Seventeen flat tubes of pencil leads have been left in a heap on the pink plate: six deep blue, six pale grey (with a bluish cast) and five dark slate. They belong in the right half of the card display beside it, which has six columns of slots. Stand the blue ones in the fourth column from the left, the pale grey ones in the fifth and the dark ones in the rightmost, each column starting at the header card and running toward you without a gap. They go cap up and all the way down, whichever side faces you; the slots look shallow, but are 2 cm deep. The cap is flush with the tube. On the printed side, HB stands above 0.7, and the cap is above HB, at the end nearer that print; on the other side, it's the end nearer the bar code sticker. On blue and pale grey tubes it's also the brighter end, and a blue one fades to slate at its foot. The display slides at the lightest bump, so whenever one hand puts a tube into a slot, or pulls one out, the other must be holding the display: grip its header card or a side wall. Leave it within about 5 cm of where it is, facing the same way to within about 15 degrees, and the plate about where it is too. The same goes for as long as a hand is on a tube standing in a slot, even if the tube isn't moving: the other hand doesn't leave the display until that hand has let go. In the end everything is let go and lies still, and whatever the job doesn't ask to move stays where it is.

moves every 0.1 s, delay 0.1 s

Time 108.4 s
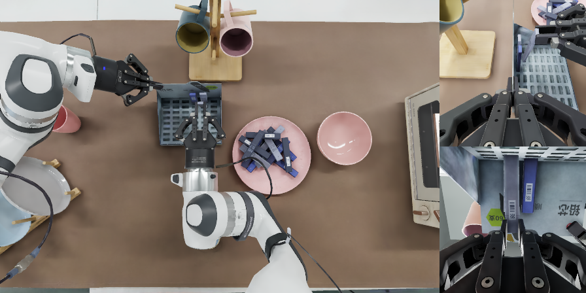C583 R486685303501506600400503501018e549604174 L459681313577564502502500400003e395601199

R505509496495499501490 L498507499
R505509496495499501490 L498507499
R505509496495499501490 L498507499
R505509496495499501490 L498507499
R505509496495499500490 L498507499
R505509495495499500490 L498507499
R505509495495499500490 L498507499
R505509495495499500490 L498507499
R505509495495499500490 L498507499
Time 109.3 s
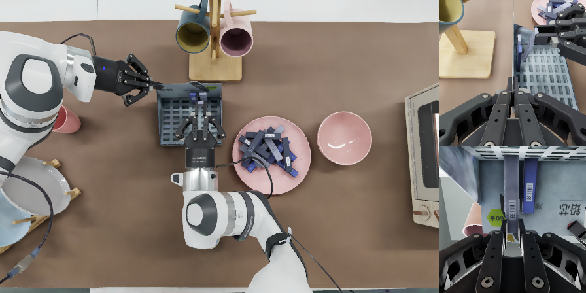C583 R486685303501507600400502501018e549604174 L459681313577564502502500400003e395601199

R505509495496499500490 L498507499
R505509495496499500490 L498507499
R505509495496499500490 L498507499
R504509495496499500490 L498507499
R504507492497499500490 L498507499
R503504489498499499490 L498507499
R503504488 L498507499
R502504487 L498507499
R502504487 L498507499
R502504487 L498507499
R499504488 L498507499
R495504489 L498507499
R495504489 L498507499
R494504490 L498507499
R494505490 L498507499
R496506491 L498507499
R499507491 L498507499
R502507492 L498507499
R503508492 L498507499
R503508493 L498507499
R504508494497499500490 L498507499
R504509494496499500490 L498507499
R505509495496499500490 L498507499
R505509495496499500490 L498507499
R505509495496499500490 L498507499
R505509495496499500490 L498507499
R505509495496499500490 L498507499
